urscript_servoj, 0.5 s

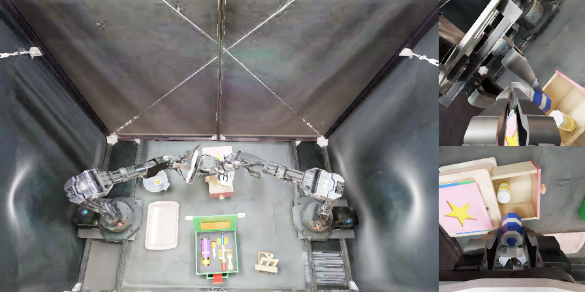R joints -22 12 -4 8 62 -22, 163 -4 183, 3 36 -93, -100 6 0, 31. L joints 38 -1 34 -103 38 -9, 163 16 223, -5 -94 -33, -63 29 -72, 0. Camera -204 20 1248, 43 -2 -90, 0 -100 2
servoj([-0.3866, 0.2049, -0.0737, 0.1318, 1.0798, -0.3861]) # right
rq_move(133) # right
servoj([0.6580, -0.0185, 0.5920, -1.7960, 0.6628, -0.1534]) # left
rq_move(255) # left

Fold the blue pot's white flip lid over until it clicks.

servoj([-0.3854, 0.2046, -0.0766, 0.1331, 1.0787, -0.3877]) # right
rq_move(255) # right
servoj([0.6336, 0.0601, 0.5870, -1.9074, 0.6591, -0.0398]) # left
